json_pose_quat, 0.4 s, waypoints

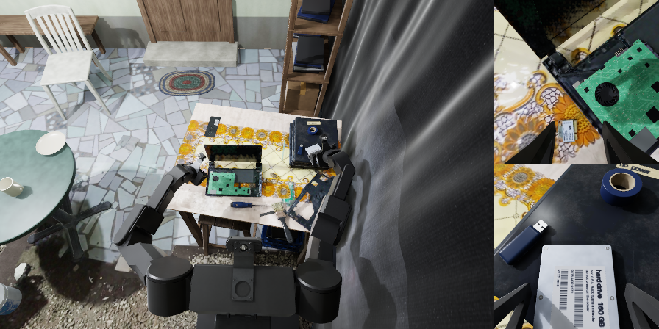R 643 -316 110, 64 33 -70, 45 -89 0, 86. L 540 224 70, 45 -36 -82, -63 -78 -1, 44. Camera -105 -28 1265, 51 3 -86, 4 -100 -2
{"right": {"position": [0.643, -0.316, 0.110], "rotation": [0.093, -0.896, -0.215, -0.376], "gripper": 0.086}, "left": {"position": [0.540, 0.224, 0.070], "rotation": [0.098, 0.898, -0.318, 0.286], "gripper": 0.044}}

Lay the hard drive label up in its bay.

{"right": {"position": [0.644, -0.317, 0.111], "gripper": 0.085}, "left": {"position": [0.540, 0.239, 0.055], "rotation": [0.094, 0.905, -0.298, 0.288]}}
